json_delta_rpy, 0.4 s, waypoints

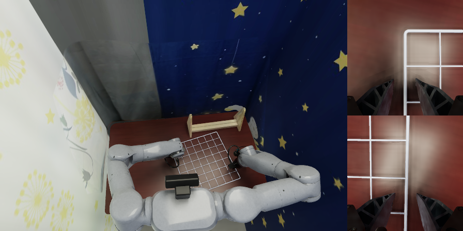R 288 -375 15, 11 3 -99, 26 -97 0, 29. L 389 12 14, 22 5 -97, 26 -97 1, 29. Camera -111 34 1286, 54 -3 -84, -7 -100 -1

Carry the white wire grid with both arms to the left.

{"right": {"position": {"x": 0.5, "y": -1.0, "z": -3.8}, "rotation": {"roll": -0.1, "pitch": -0.1, "yaw": -0.1}}, "left": {"position": {"x": -0.4, "y": -0.7, "z": -1.2}, "rotation": {"roll": 0.0, "pitch": 0.1, "yaw": -0.2}, "grip": 0.36}}
